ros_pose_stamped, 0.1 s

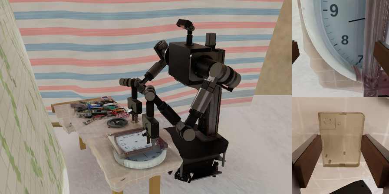R 413 -23 32, 0 0 -100, 20 -98 0, 37. L 476 479 113, -2 2 -100, 0 -100 -2, 74. Camera 938 1682 869, -32 -88 -34, -94 34 0
right_pose: {position: {x: 0.4129, y: -0.0229, z: 0.0324}, orientation: {x: 0.995, y: 0.102, z: 0.000, w: 0.001}}
right_gripper: {position: 0.0371}
left_pose: {position: {x: 0.4763, y: 0.4793, z: 0.1131}, orientation: {x: -1.000, y: 0.001, z: 0.008, w: 0.011}}
left_gripper: {position: 0.0740}

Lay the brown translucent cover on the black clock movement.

right_pose: {position: {x: 0.4369, y: -0.0330, z: 0.0493}, orientation: {x: 0.995, y: 0.102, z: 0.001, w: 0.001}}
right_gripper: {position: 0.0346}
